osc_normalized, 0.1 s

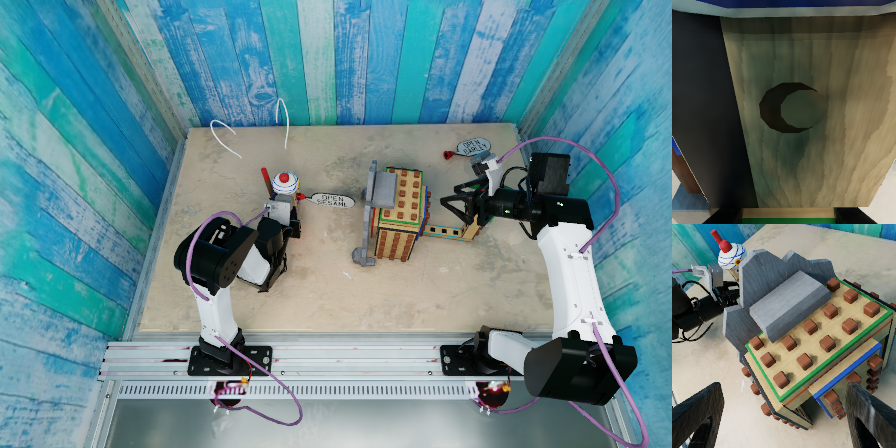R 290 -207 282, 48 74 -46, 70 -65 -31, 60. L 404 180 72, 97 -15 -20, -16 -99 0, 31. Camera -152 25 943, 49 2 -87, 0 -100 -2

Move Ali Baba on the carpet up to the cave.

[0.000, 0.000, 0.000, 0.000, 0.000, 0.000, -0.33, -0.003, -0.016, -0.004, 0.000, 0.000, 0.000, 1.00]
